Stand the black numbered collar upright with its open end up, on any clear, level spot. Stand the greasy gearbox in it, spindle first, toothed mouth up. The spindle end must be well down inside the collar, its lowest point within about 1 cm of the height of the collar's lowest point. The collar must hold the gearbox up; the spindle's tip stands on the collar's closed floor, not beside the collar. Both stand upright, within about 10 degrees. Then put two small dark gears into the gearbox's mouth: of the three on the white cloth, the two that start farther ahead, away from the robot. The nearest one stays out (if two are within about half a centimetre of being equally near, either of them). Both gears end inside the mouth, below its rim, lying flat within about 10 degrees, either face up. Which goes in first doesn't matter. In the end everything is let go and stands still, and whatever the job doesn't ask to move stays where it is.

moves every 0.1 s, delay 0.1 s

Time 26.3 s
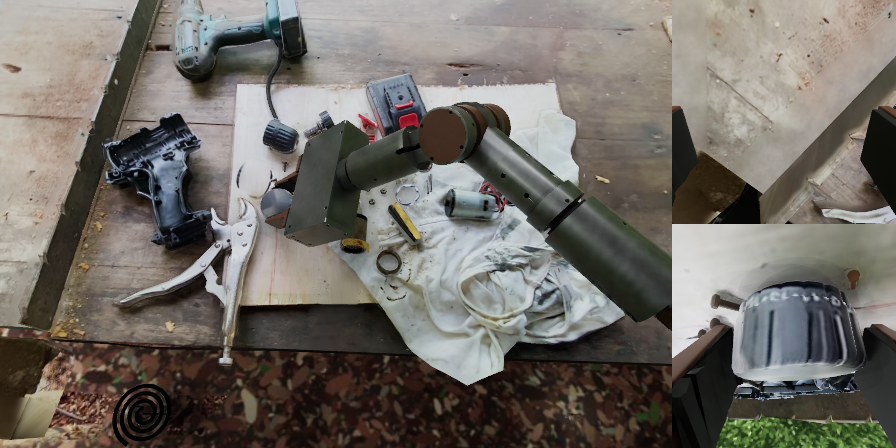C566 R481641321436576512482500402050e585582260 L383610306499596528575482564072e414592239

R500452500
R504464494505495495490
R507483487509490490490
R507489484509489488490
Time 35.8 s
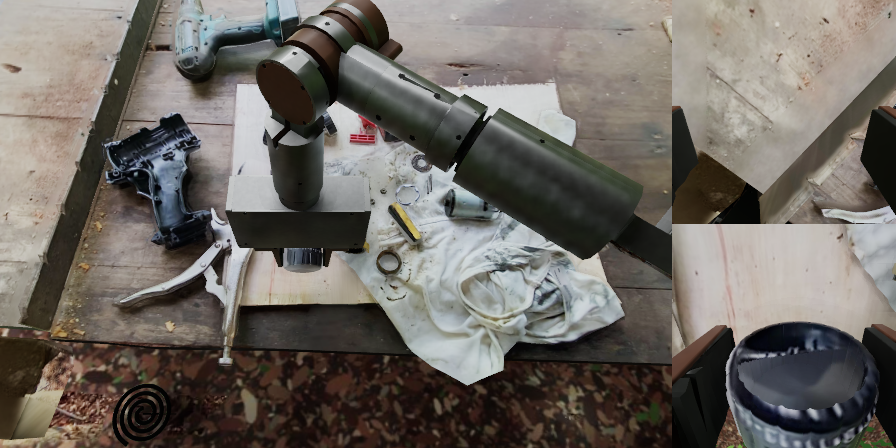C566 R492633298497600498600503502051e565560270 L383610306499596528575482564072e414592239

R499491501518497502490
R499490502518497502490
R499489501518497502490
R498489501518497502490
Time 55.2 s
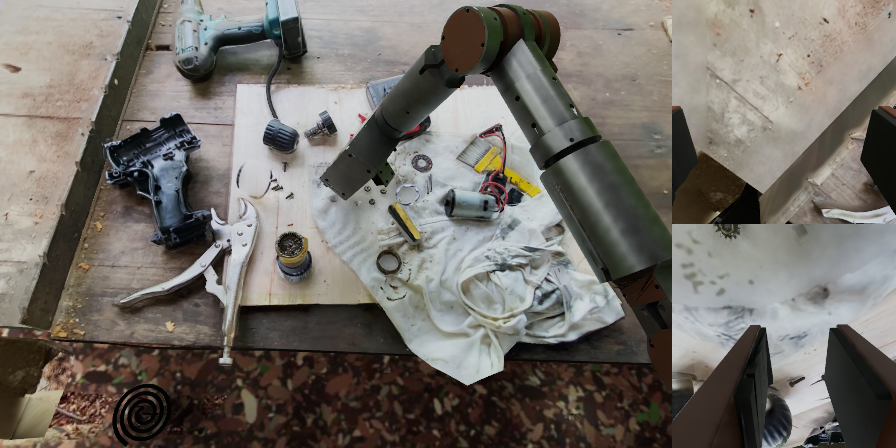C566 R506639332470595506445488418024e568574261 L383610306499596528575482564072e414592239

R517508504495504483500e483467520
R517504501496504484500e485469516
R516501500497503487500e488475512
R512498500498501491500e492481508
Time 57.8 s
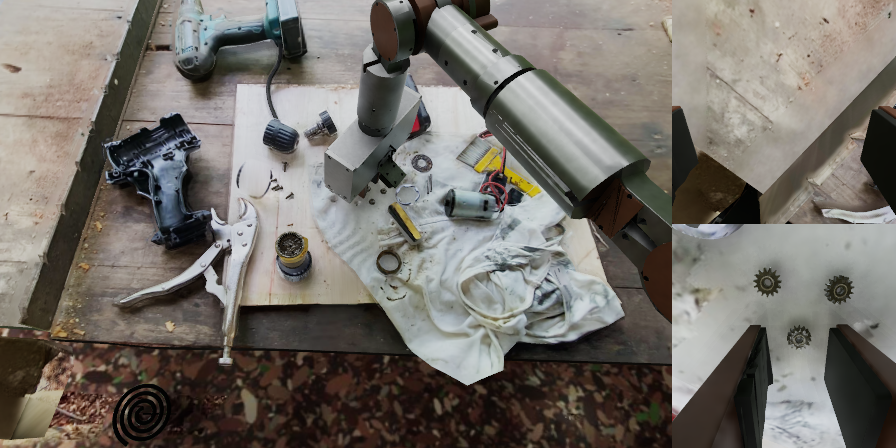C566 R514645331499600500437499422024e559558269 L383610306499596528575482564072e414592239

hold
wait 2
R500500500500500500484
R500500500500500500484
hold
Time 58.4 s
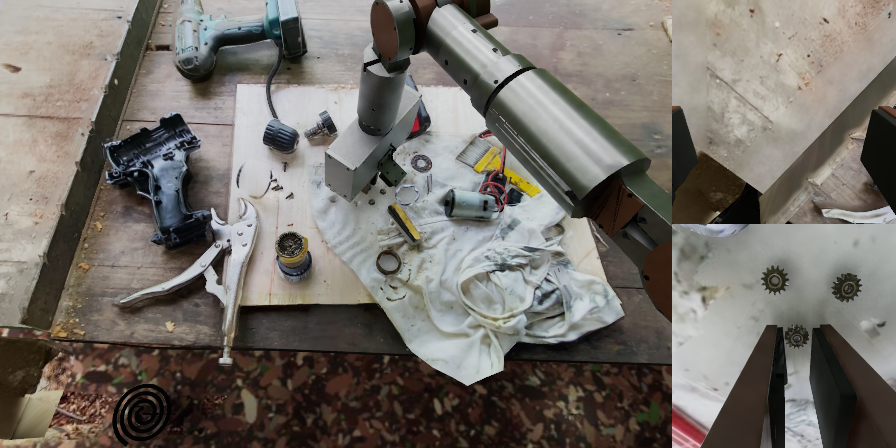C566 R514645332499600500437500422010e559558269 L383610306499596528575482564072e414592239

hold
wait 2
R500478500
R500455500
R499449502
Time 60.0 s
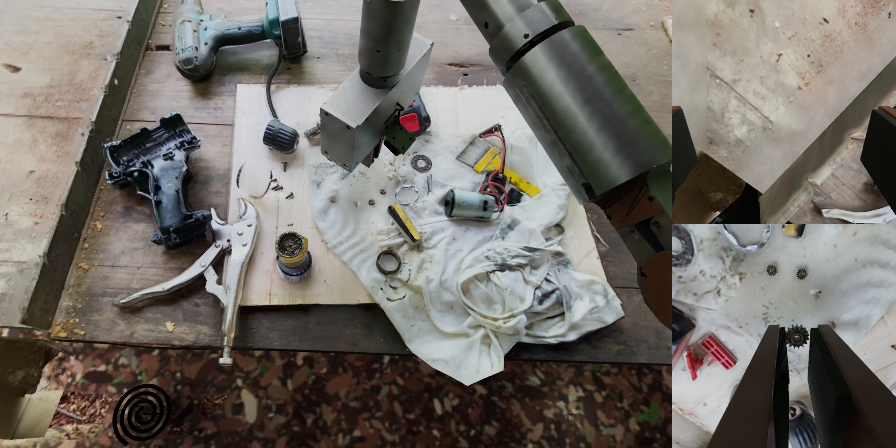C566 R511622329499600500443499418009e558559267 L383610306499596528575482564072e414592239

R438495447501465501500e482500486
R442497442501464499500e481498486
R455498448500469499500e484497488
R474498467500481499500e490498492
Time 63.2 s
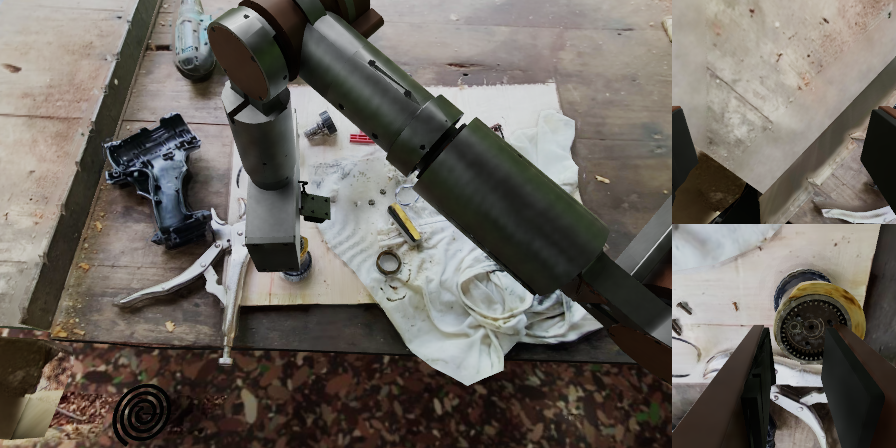C566 R487622302499600500503500400022e554560263 L383610306499596528575482564072e414592239

R532473524500484500500e529490527
R523484519501491499500
R506497506
hold
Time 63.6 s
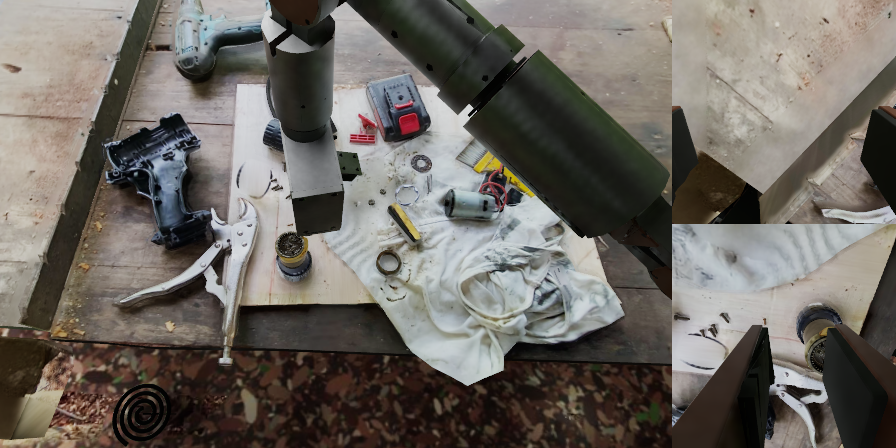C566 R495615309499600500517500401022e560558269 L383610306499596528575482564072e414592239

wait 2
R501503501500497500500e502500501
R505513505500491500500e508499505
R512524510499485500500e515498509
R522532516499480499500e521496513
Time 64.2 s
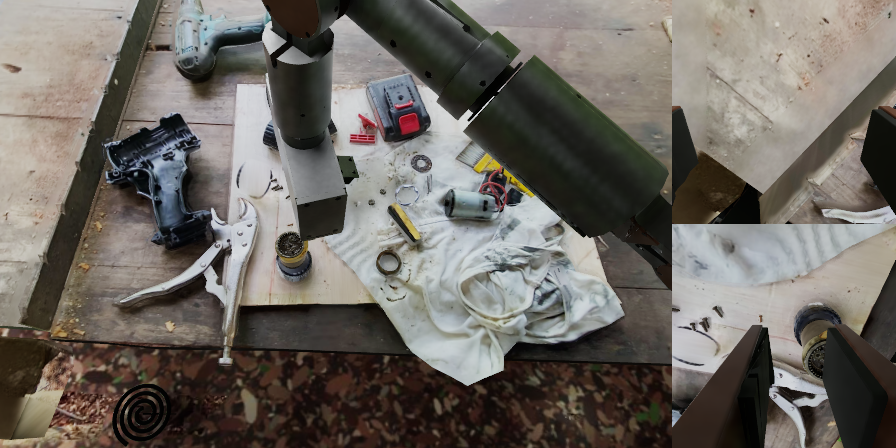C566 R496620310498600499531500405022e563557271 L383610306499596528575482564072e414592239

R530537521500479499500e525495515
R538538526500480500500e528494515
R543535529500483499500e527493514
R543529528500487499500e523492512
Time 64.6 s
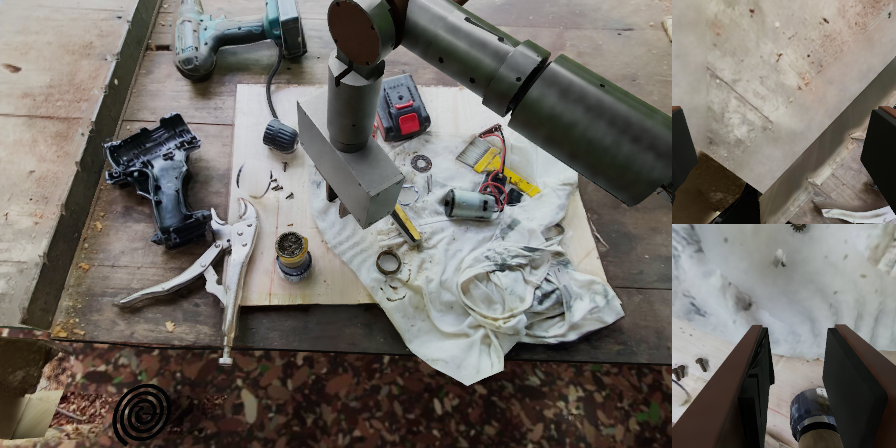C566 R510637321499600499559500419022e573555277 L383610306499596528575482564072e414592239

R537520524501491500500e520494509
R524511516501495500500e513496505
R510504506e504498502
R502500501
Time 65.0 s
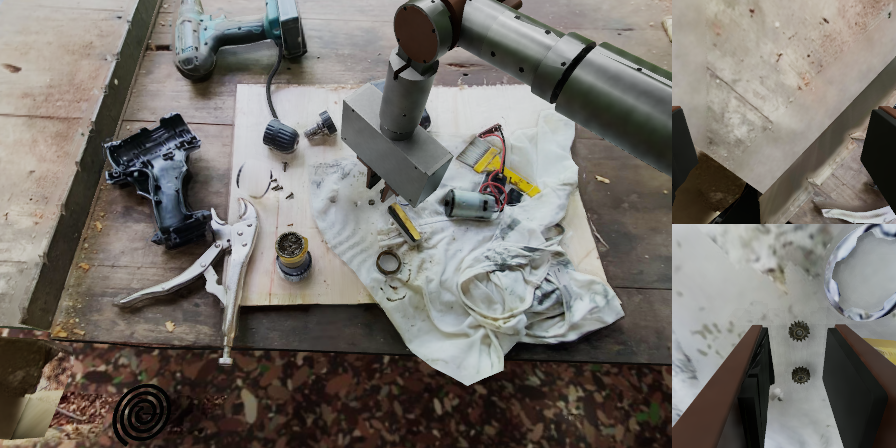C566 R521643328499600500566500425022e579553280 L383610306499596528575482564072e414592239

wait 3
R500501500
R501502500
R502502501
R502502501
hold
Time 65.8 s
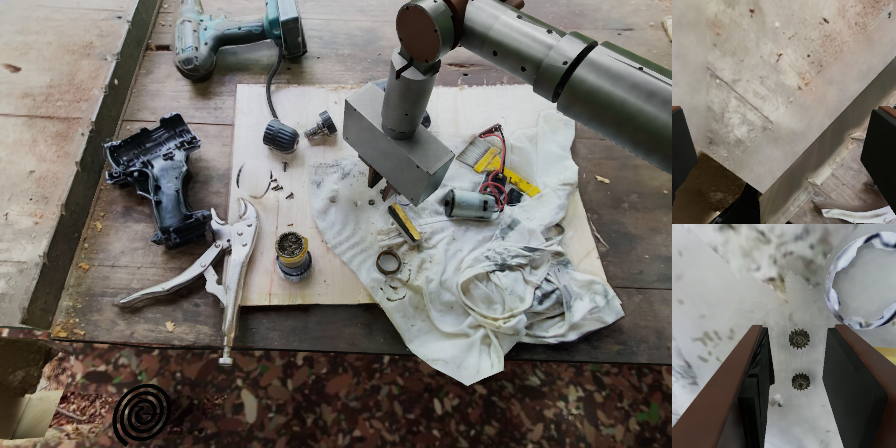C566 R521643329499600500566501425022e579553280 L383610306499596528575482564072e414592239

R500502500
R500503500
R500503500
R500502500
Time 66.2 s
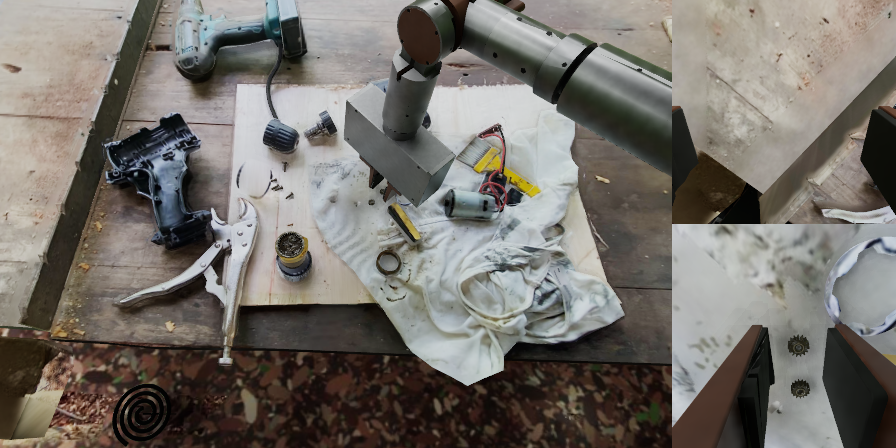C566 R521644329499600500566501425022e579553280 L383610306499596528575482564072e414592239

R500502500
R500502500
R500502500
R500503500
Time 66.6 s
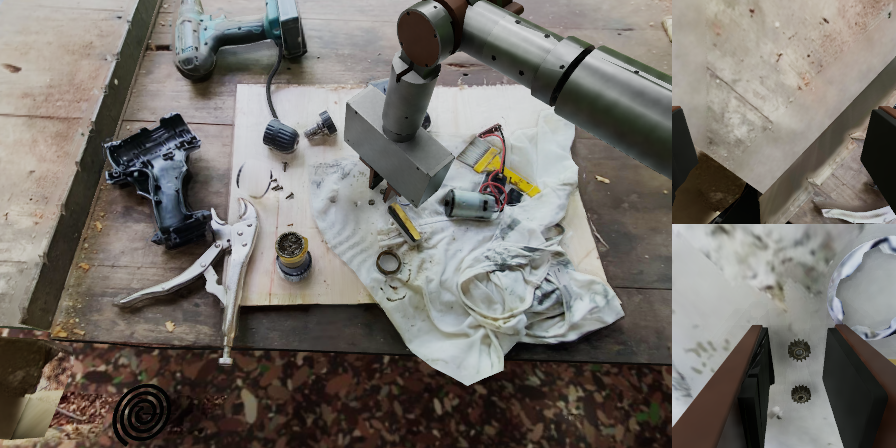C566 R521645329499600500566501425022e579553280 L383610306499596528575482564072e414592239

R500503499
R500500500
R500500500
R500500499
hold
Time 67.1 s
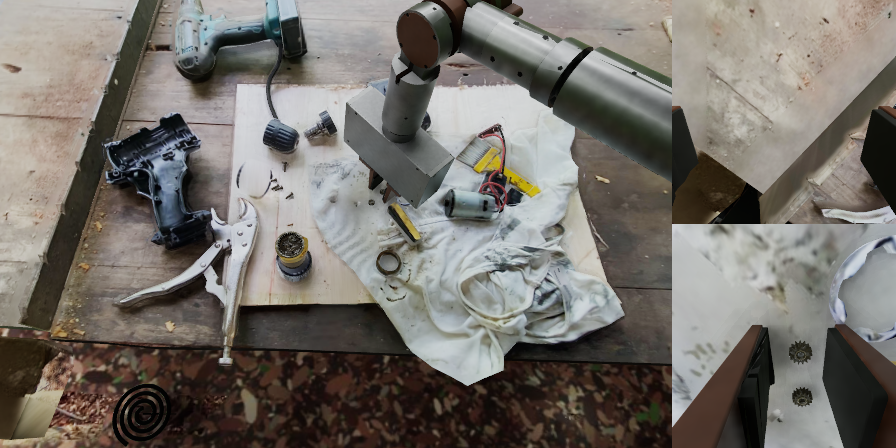C566 R521645329499600500566501425022e578553279 L383610306499596528575482564072e414592239

R501500500500500500485
R501500500500500500485
hold
hold
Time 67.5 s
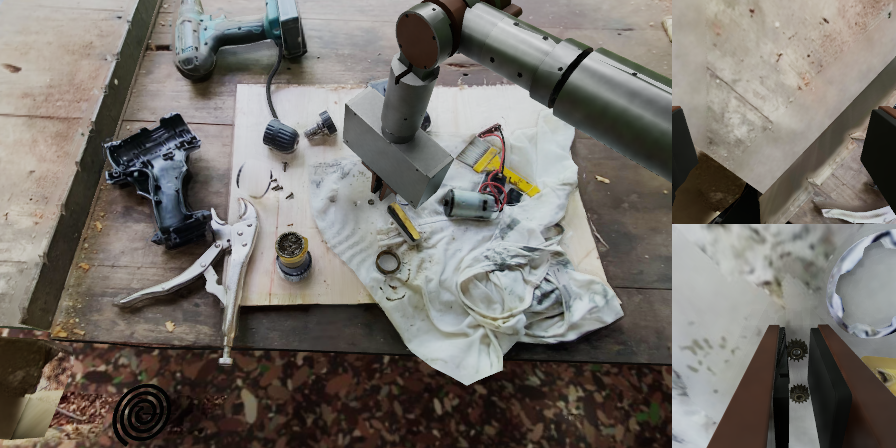C566 R521645329499600500566501425009e579553280 L383610306499596528575482564072e414592239

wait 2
R500478500
R500455500
R500448503
R500449503
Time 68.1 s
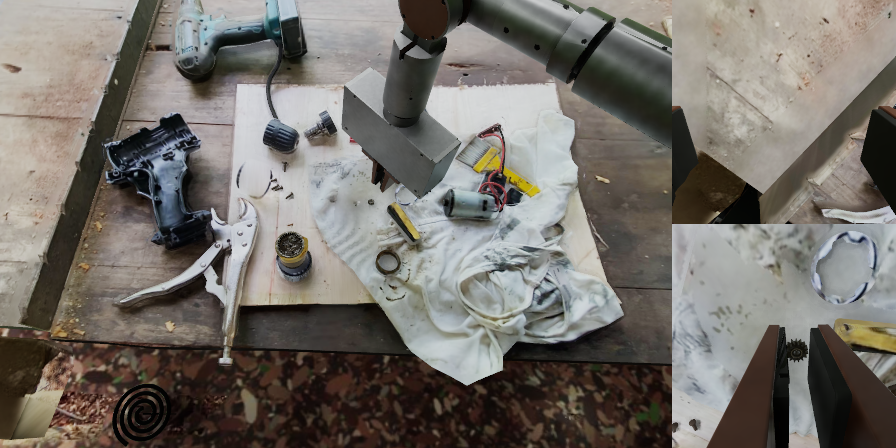C566 R520633328499600499567500426009e582551282 L383610306499596528575482564072e414592239

R500471502
R500493502
hold
hold
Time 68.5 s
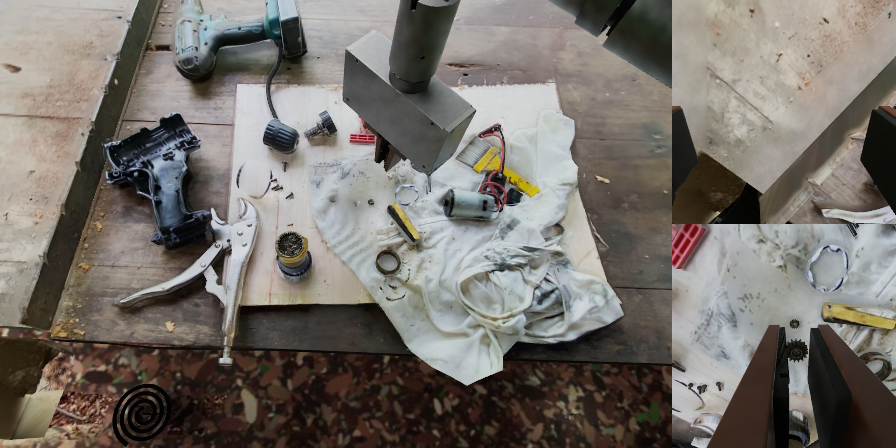C566 R520622328498600500567501426009e581547283 L383610306499596528575482564072e414592239

hold
R476500482500491500500e485502496
R426500439500470499500e452506485
R395496405500456500500e430506474
R417493418500464501500e444503476
R465495464500485501500e476501488
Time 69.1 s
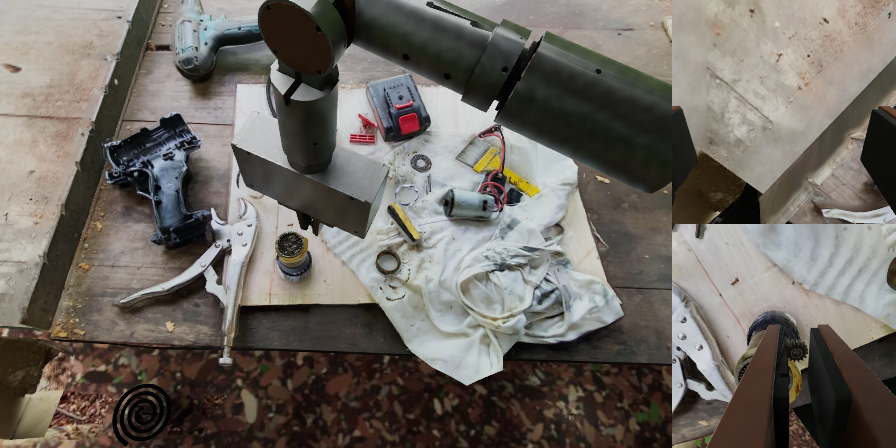C566 R488621296499600500594501467009e567548277 L383610306499596528575482564072e414592239

R494499494
hold
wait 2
R500504504e499500499
R502512511e498501498
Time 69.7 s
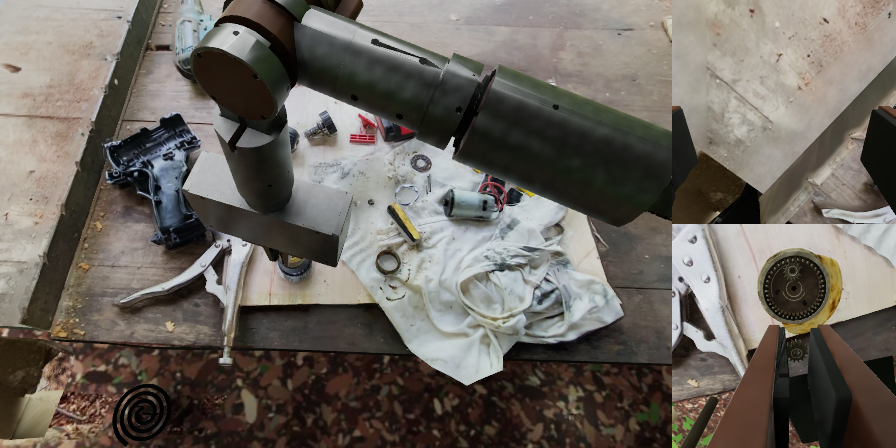C566 R487621295499600500595501469009e562549275 L383610306499596528575482564072e414592239

R503512511e498501498
R502506504e499500499
hold
hold
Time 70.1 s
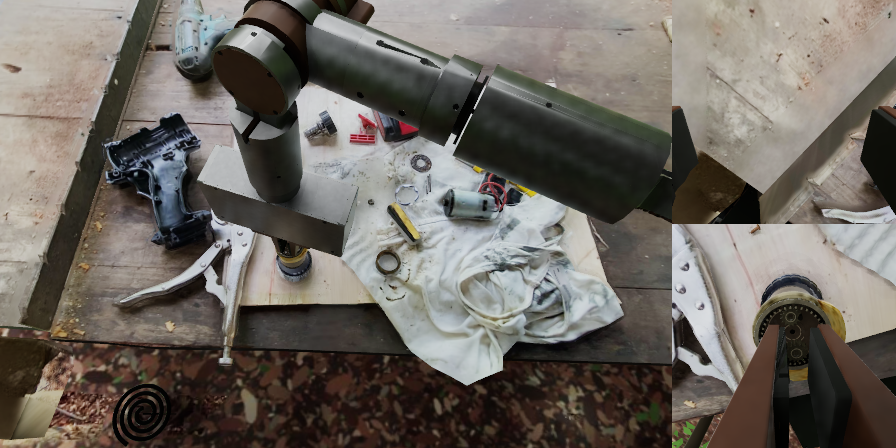C566 R488625299499600500595501468009e562549274 L383610306499596528575482564072e414592239

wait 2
R498500499e498499499
R496500497e496499498
R496500497e496500498
R498500499e498500499
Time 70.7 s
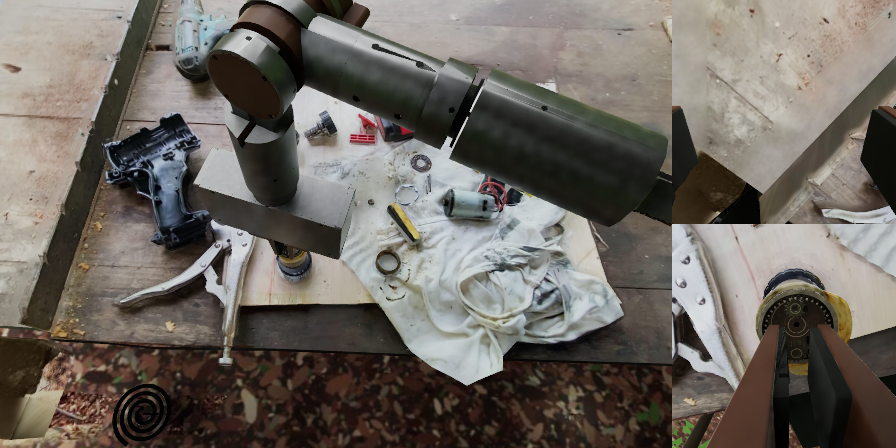C566 R487625298499600500595501469009e561549274 L383610306499596528575482564072e414592239

hold
hold
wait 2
R500500500500500500508
R500500500500500500508
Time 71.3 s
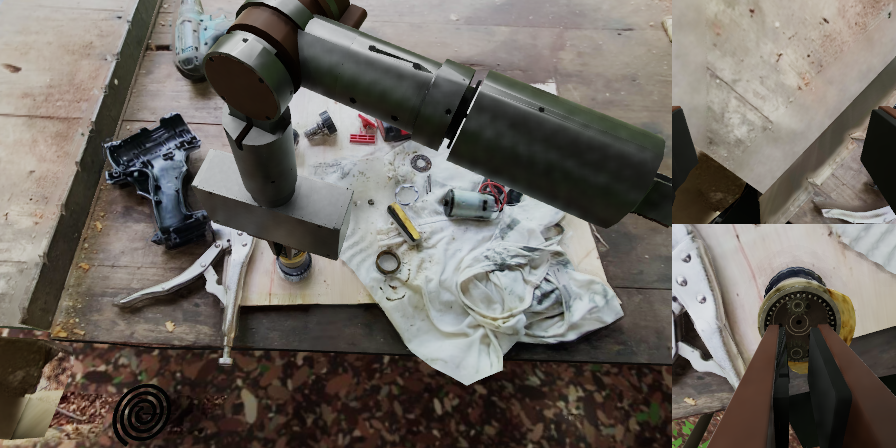C566 R487625298499600500595501469014e561549274 L383610306499596528575482564072e414592239

hold
hold
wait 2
R500485499500500500506
R500470499500500500506
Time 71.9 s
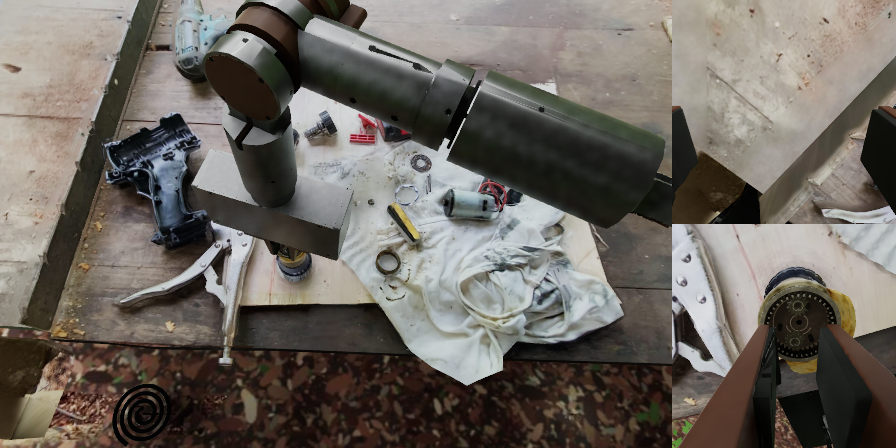C566 R487623298499600500595500469021e561548274 L383610306499596528575482564072e414592239

R498469499500500500540
R497473496500500500540
R498475494501500500528
R497475494501500500510
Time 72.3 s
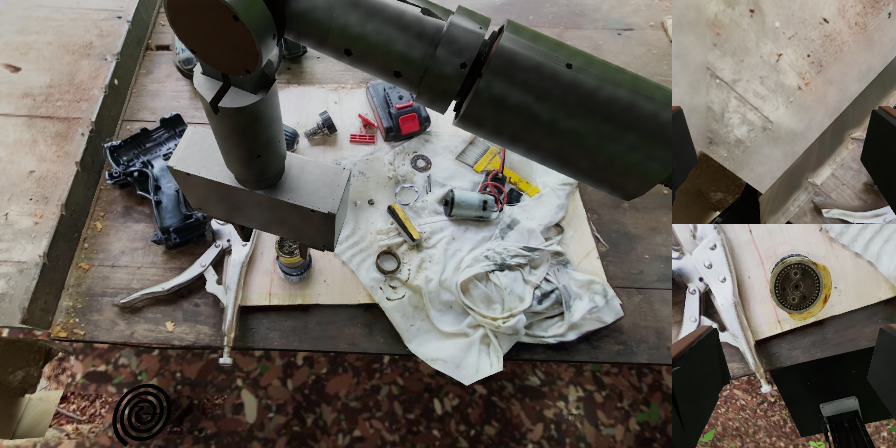C566 R486610295499600500595501469070e561543276 L383610306499596528575482564072e414592239

R498486497
R499496500
hold
hold
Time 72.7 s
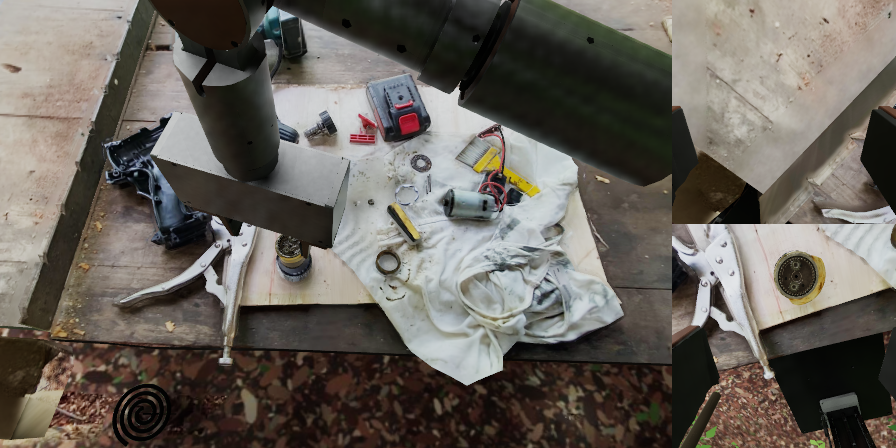C566 R485606295499600500595501469072e561542277 L383610306499596528575482564072e414592239

hold
hold
hold
hold
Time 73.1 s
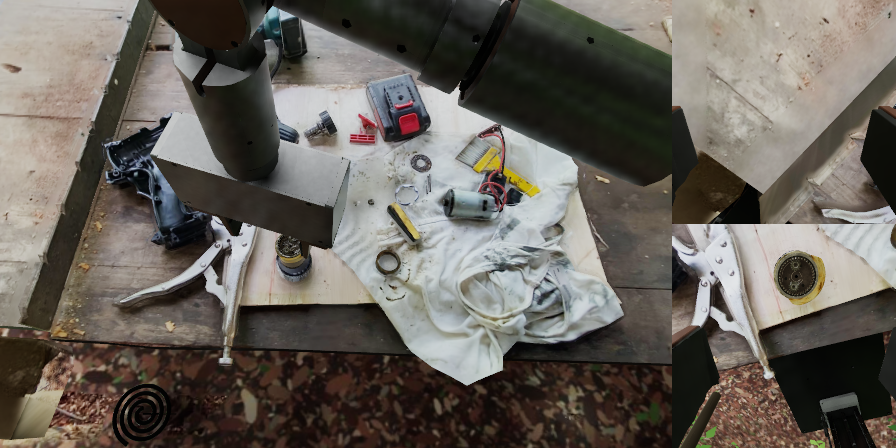C566 R485606295499600500595501469072e561542277 L383610306499596528575482564072e414592239

hold
hold
hold
hold
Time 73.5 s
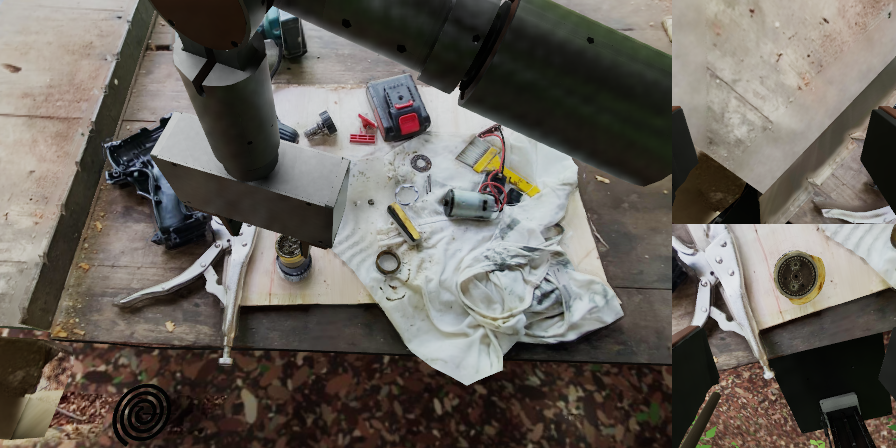C566 R485606295499600500595501469072e561542277 L383610306499596528575482564072e414592239

hold
hold
hold
hold
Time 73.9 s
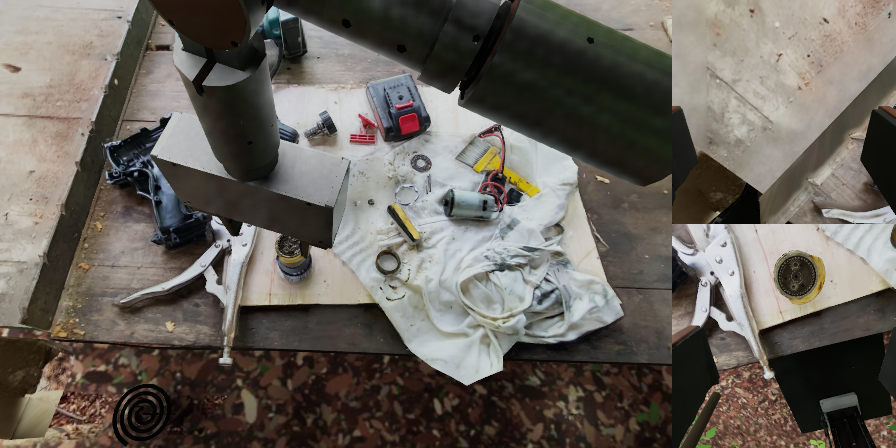C566 R485606295499600500595501469072e561542277 L383610306499596528575482564072e414592239

done
